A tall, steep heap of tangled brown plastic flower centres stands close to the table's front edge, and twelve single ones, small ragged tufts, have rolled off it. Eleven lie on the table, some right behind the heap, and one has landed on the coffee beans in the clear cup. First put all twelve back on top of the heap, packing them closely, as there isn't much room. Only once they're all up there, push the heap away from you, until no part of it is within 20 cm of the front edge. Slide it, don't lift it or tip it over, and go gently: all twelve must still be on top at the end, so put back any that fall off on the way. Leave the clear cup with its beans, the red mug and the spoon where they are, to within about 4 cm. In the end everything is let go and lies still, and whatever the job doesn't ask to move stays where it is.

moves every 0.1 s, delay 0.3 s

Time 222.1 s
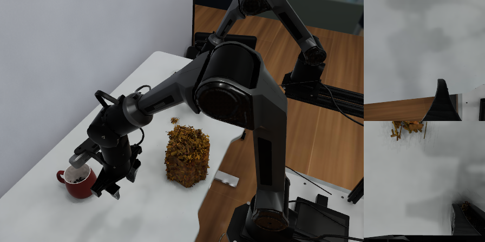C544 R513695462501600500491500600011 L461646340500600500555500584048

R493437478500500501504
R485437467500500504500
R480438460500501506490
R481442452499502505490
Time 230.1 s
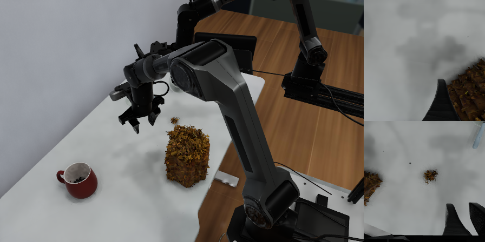C544 R489650453489599498498502600026 L467655400496600507579499561048

R504511539502500499500 L511506533501505502500
R504512541502500499500 L512508535501506502500
R505513546503500498500 L514510540502507502500
R503510538 L513507532501506502500
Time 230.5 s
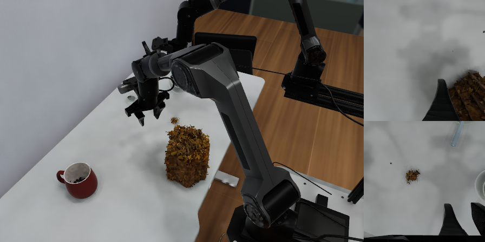C544 R490652465490599499499501600030 L470658411495599509583499556048

R501508538503500500506 L514508531501506502500
R500507541502500500506 L516509534502506502500
R500508547 L518511538502506502500
R501507539 L515509531502505502500
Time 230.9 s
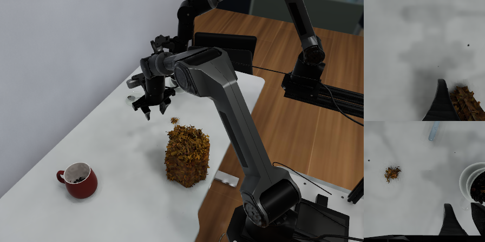C544 R492656477492600500501500600031 L474662421494599511586499551048

R501507533502500500500 L517510530502506502500
R500508529 L518512530502506502500
R499508529 L519513532502506502500
R501507526502500500500 L518510528502506502500
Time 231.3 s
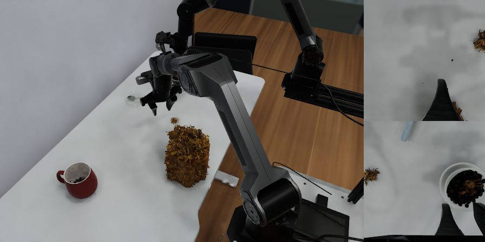C544 R492658489492600501503500600035 L479667431494599514589499545048

R501507518502500499500 L514511522501505502500
R501507511 L510511516500503501500
R500507507 L507511512500503501500
R501507506501499498500 L506509509
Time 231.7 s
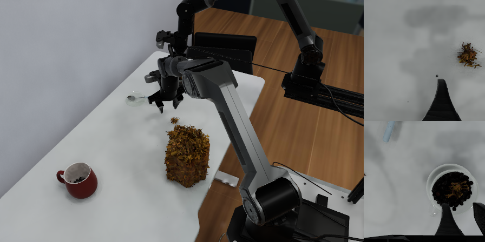C544 R492661496492600501504499600035 L484672440494599516592499540048

R500506506 L506506508
R500504506 L506504509
R502504505 L506503510
R503504505 L505503510501502502500
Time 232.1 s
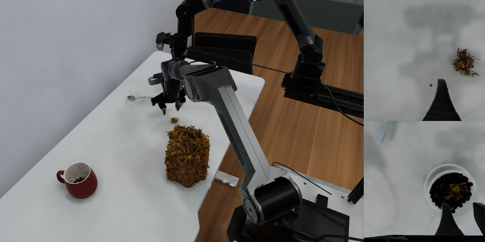C544 R492663496493600501504499600035 L486677442494599515592499538048

R502504505 L505503509
R502504505 L504501507
R502503505 L503499507
R502502505 L502496506
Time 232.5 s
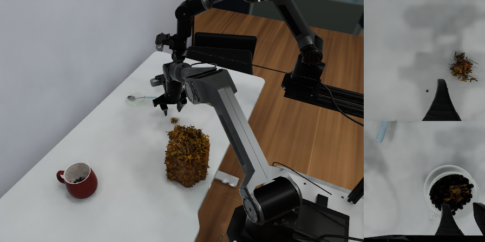C544 R491664497494600501504499600035 L487680444494599516593499537048

R501501505 L501495506
R501502505 L501495506
R501501505 L501495506
R501501503 L501496505
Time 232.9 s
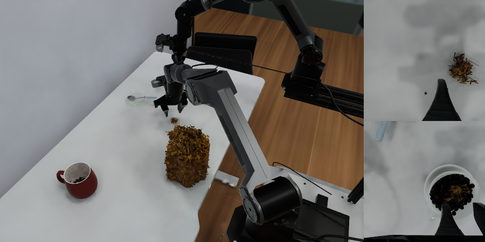C544 R492665497494600501504500600035 L487681444494599515593500537048

R501501502 L502498502
hold
hold
hold
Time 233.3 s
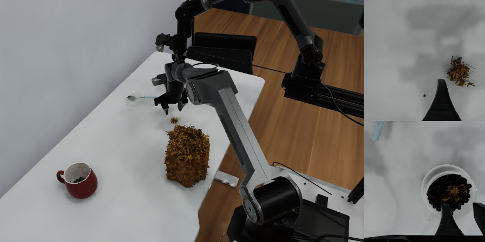C544 R492665498494600502503498600035 L488680446493598517593500536048

hold
L501509499499500499500
L502519499
L502527499498500499500
L502530499497500499500
L500525500
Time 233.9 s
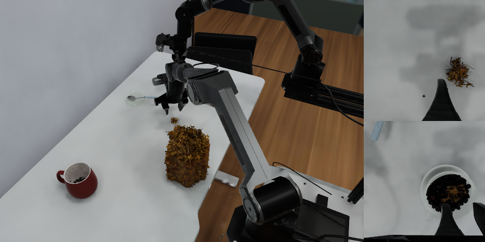C544 R492665498494600502503498600035 L488681446493598516593501536048

L499520500
L498513500
L498509501
L497504501
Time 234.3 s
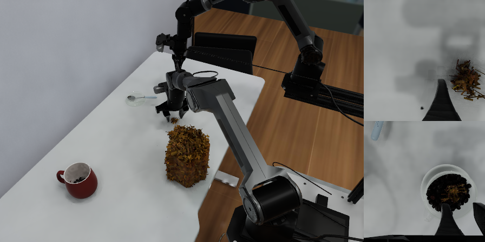C544 R492665498494600502503498600035 L489691445494599513593501536048

L497502501
L497501501501500500476
L497500501501500500476
L497500501501500500468
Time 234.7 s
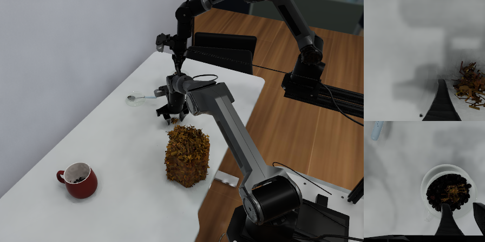C544 R492665498494600502503498600035 L489694445495599513593501536048

L497500501500500500480
L498497500500500500484
L499494498500500500484
L501478495499500500484
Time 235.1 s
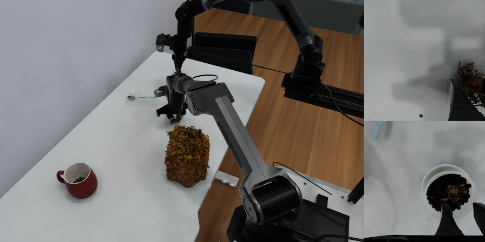C544 R492665498494600502503498600035 L489694445495599513593501536023

L502462494
L502442493501500500490
L504430491502501501490
L507428483502501501490
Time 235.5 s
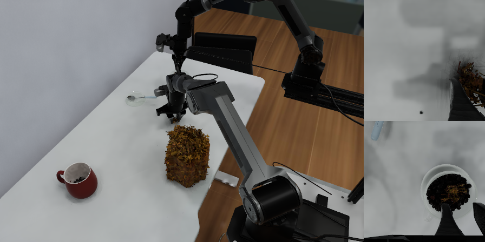C544 R492665498494600502503498600035 L489691444495599512593501536023

L510430476502502501490
L514437467
L516441462502502501490
L519448456503502501490
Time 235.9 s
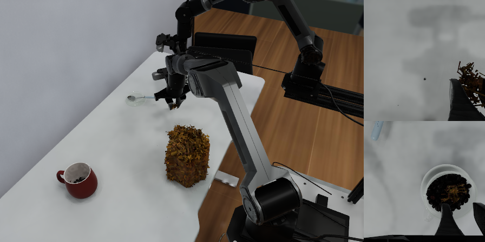C544 R492665498494600502503498600035 L489669441493599515593501536023

L521453451503502501490
L520466453503502501490
L518477457503502501490
L517484460503502501490
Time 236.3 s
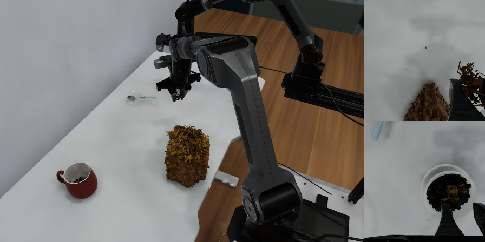C544 R492665498494600502503498600035 L493650428493598517593501536023

L513490471
L512495470
L513499466
L515501459501502501490
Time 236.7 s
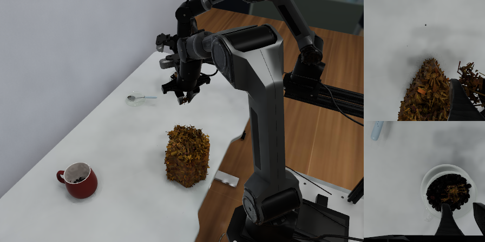C544 R492665498494600502503498600035 L498641414492598519594501534023

L512501468
L510505471
L509509473
L508511473
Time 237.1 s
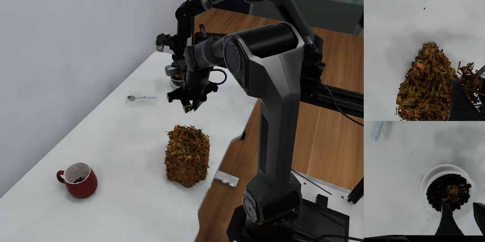C544 R492665498494600502503498600035 L503640403492598520594501533023

L507510476
L506507481502500501490
L504506485
L503506488
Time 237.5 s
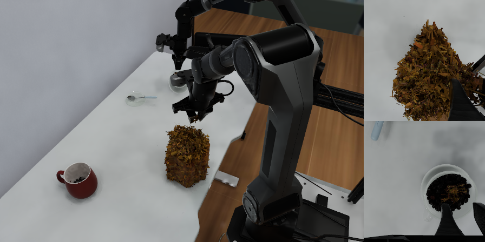C544 R492665498494600502503498600035 L506643395492597521595501532023

L503506489
L503506490
L502506490
L502506490
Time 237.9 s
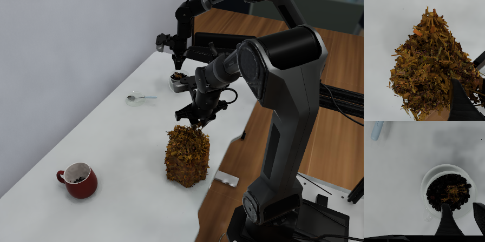C544 R492665498494600502503498600035 L508645391491597522595501532023

L502505491
L502503493
L501502495
L500501496
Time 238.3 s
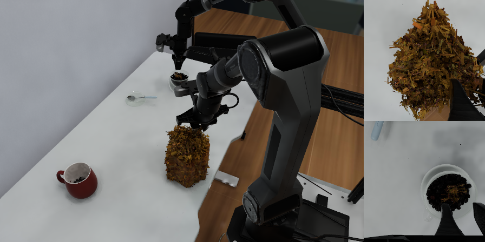C544 R492665498494600502503498600035 L509646388491597523595501533023

L500501496
L500501496
L501501496
L501501497
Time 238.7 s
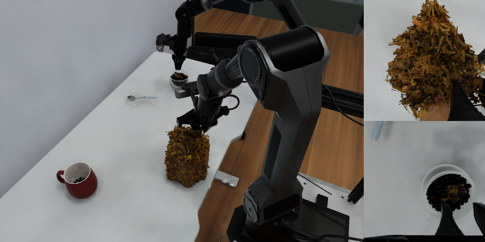C544 R492665498494600502503498600035 L509647388491597523595501533023

hold
hold
hold
hold
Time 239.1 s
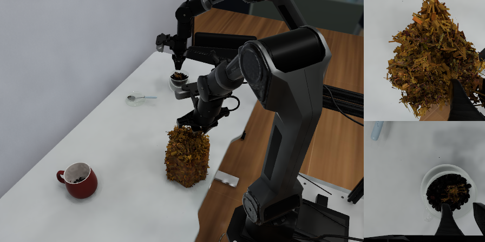C544 R492665498494600502503498600035 L509647387491597523595501532023

L499505501498501499490
L498511503496502499490
L499518503494501498490
L499521503494500497490
L499518503495500498490
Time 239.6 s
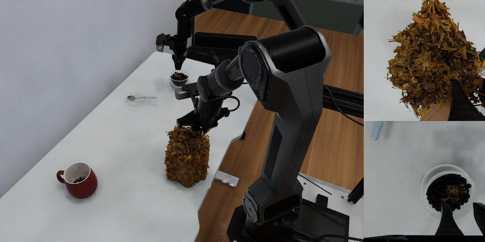C544 R492665498494600502503498600035 L509647387491597522595501532023

L499515503496500498490
L499509504
L498506504
L498503505499499500509
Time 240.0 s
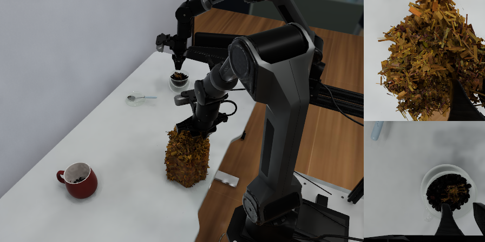C544 R492665498494600502503498600035 L509653386494599516595501531023

L498502505
R501508500500492498500 L499501504500499500514
R501516500500485497500 L499501502499499499505
R501522501500479496500 L501497500500500500500
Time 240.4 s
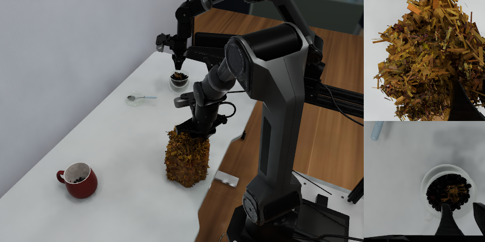C544 R492665498494600502503498600035 L509655386494599514595501530023

R498522502500476496500 L502493499501500500500
R496519503500476498500 L503482497505501502500
R496517502500476498500 L504471496508501503500
R496513502500483499500 L506477493504505503500
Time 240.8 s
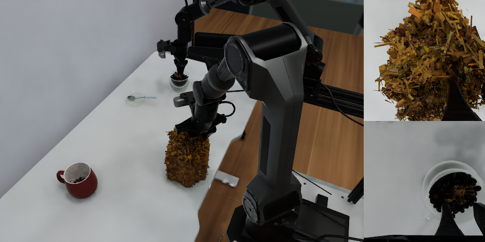C544 R494671497499600500487500599035 L508655387494599515595501531029

R495509501500491500500 L507488492498509503500
R495504501500497500500 L511497491493515503500
R495500502 L514499490491519504500
R495499501500499501483 L516497493492522506500
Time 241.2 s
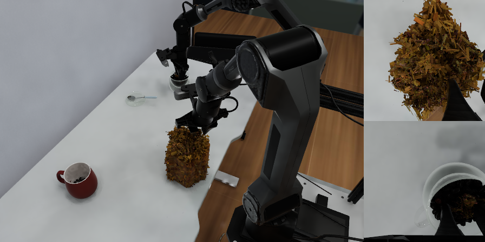C544 R494678497502600499465502594035 L508648387491597522595502530029

R497499501500499501483 L517496495493523506500
R498499500500499501479 L518496496493524507500
R498499500500500500487 L518496494493524508500
R499496499500500500491 L518497494493524508505
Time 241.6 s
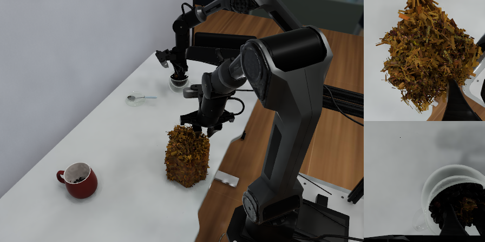C544 R493679498502600499464502593024 L512647385490598516599508511029

R501493499500500501491 L517497493493524509505
R501478499501500502491 L518499491493525509500
R501464499502500504490 L518500490493525510500
R501461487502499504490 L516502490494522509500
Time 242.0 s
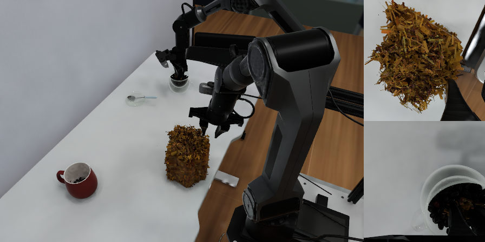C544 R493679498502600499463502593017 L517646385486598513598516485031

R502464474501498503490 L514502491495519508500
R503470464500497501490 L512502492495517508500
R501481470 L508501493496512505500
R502481469500497501490 L508502492497511505500
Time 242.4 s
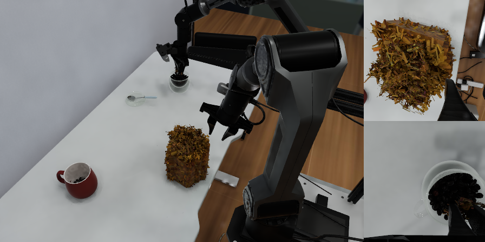C544 R494670497499600500463500593017 L523646383479597512588524460033

R505480466 L509504491497512506500
R508477460500498501490 L511505492496514507500
R504480468 L508504493497510506500
R504481467500497501490 L507506494497510506505
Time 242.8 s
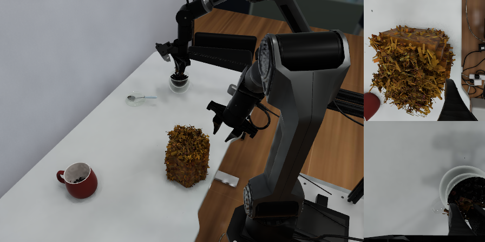C544 R495664487499600500459499591017 L525647383476596513580527447033

R504481465499497501490 L508510492496511506505
R507480460499497501490 L509512492495514507500
R506484468 L507510493496511505500
R507485465499498501490 L506512494496511505500
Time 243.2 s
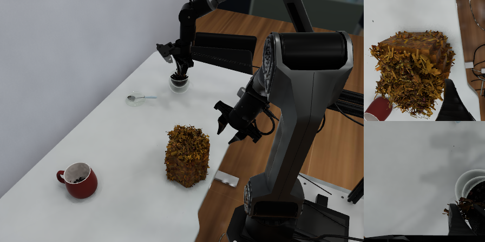C544 R496659477498600501456499590017 L528647382471595515571531436036

R507485462499497501490 L506515494495511506500
R509483457499497501490 L507518494494513507500
R506486464 L505515495495510505500
R507487463499498500490 L503516495494510505500
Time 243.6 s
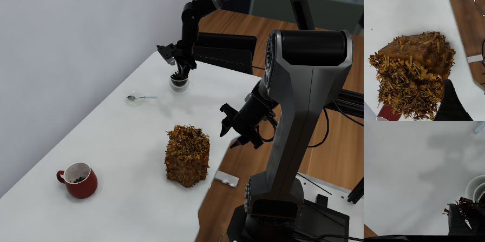C544 R498655467497600501452498588017 L530650381467593515560533427037

R507487461499498500490 L501518495493510505500
R509487456499498500490 L500521495492512506500
R507488464499498501490 L500516495494510505500
R507489464498498501490 L499517496493510505505
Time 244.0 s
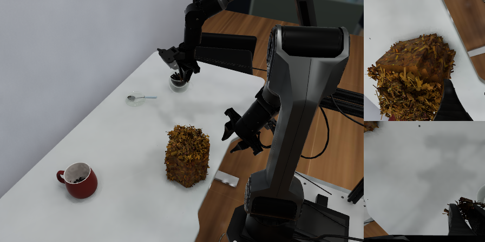C544 R499651455496600501448497585017 L531655381464592514549532419037

R506490461498497501490 L498518496492510506505
R507489456498497501490 L497521497491512506500
R506491463 L498515499493510505500
R505490462498498500490 L498515502494510504500
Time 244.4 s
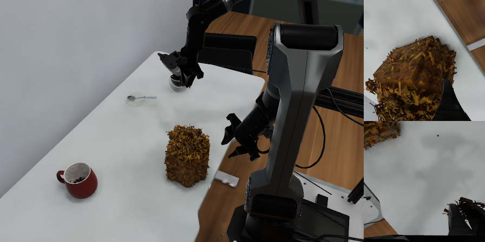C544 R500649444495600500444497583017 L531661380460591512538528412040

R503490459498498501490 L497516502493511505500
R502489454498498501490 L496518502492513505500
R502491462498498501490 L497514502493511504500
R502493462498498501490 L496514502493511504500
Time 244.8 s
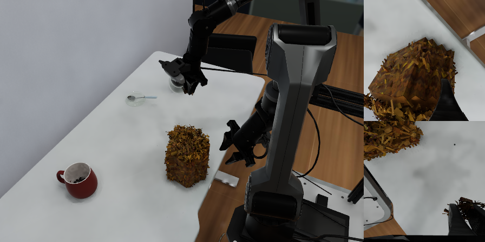C544 R502647432495600500441497581017 L530666379457590508527522406042

R503496460498498500490 L495515502493511504500
R502497454498498500490 L493518501492512505500
R503497462 L495514501493510504500
R504498462498498499490 L494513501493510504505
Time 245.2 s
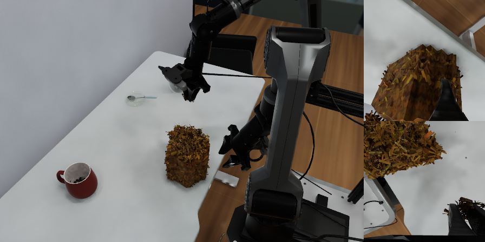C544 R502645420493600498438497578017 L529671379454589507515515402042

R504499460498498499490 L494514501492511504505
R504499455498498499490 L492516501491513505500
R504499463 L493512501493511504500
R505500465498498499490 L492512501493511504500
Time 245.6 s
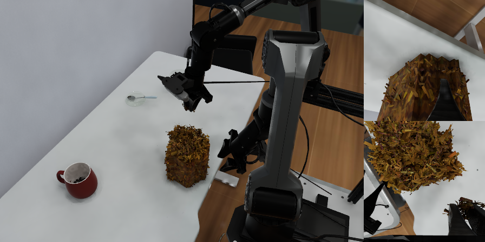C544 R502645408493600497435497576017 L528677380452588505504508400045

R505500469 L492511500493510504500
R504500472499499499490 L493512500493510504500
R505500474 L493510500494509504500
R505499478499499499490 L493508500495508504500
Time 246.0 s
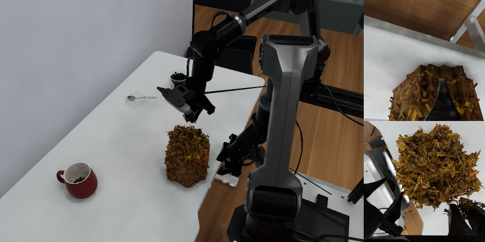C544 R503645396493600496432498573017 L527681380451587504491500400046

R504499482 L494506500496507504500
R504499485 L494504500496505504500
R503499487 L494503500497505503500
R504499487 L494503500497504503500
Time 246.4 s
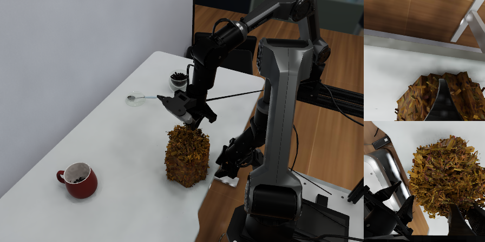C544 R503646389494600496431498572017 L526685380450587504483494402046

R504499487498500500490 L495503499497504503500
R504499487 L495504499497504503500
R503499489 L495502499498503503500
R502498491 L495500499498502503500
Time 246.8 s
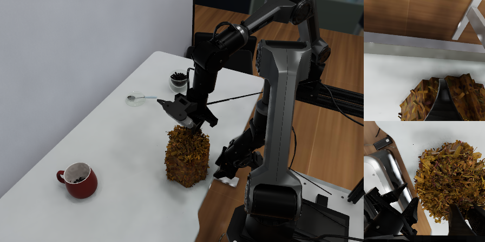C544 R504647386494600496430498572017 L525687380450586504478491403046

R501497493 L495499500499502503500
R501497494 L495499499499501503500
R501497494 L496499499
R501498494 L496499499
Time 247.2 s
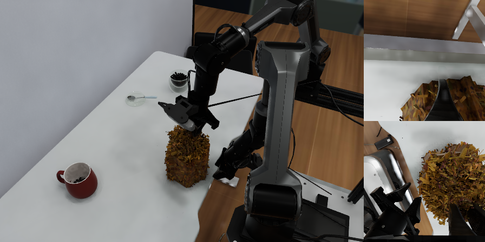C544 R504647385494600496430499571017 L525688380449586504476490403046

R501498495 L497499499
R501499497 L498499500
hold
hold
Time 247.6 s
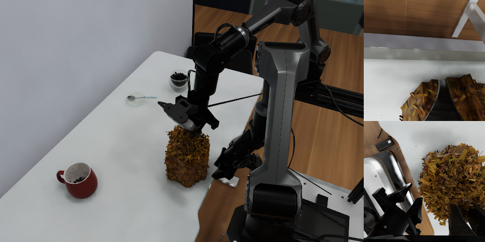C544 R504647384494600495430499572017 L524687380448585503476489404046

hold
hold
hold
hold
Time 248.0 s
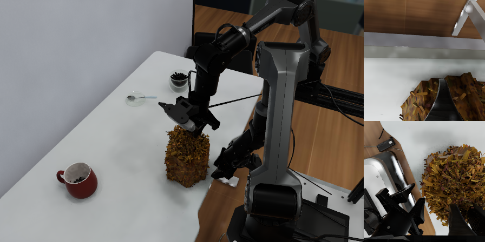C544 R505647383494600495430500572017 L524687380447585503475488404046

R499506501501499499490
R498512502502498498490
R499518501502498497490
R500522501503498496490
R501519501502498497490
R501515501502498498490
R501509501
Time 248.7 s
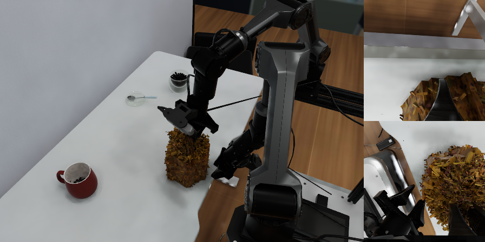C544 R504650383496600496430500571017 L524687380447585503475488404046

R500506501
R500503500501499499509
hold
R500502501500499500514
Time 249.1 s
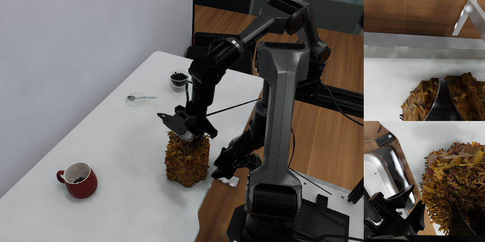C544 R505655383498600498430500571017 L524687380447585503475488404046

R502501502501499499505
R503498503500499500500
R503494504
R502482505499500502500
